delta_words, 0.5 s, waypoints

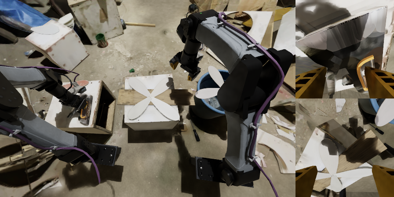R 145 474 344, -4 100 -6, 68 -2 -73, 85. L -435 581 217, 7 99 -13, 97 -10 -24, 59. Camera 600, -6 92 40, 100 6 0

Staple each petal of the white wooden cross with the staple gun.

R left 1 up 1 tipaway 0 open 1 L right 31 down 11 near 4 tipaway 1 tipright 10 close 40
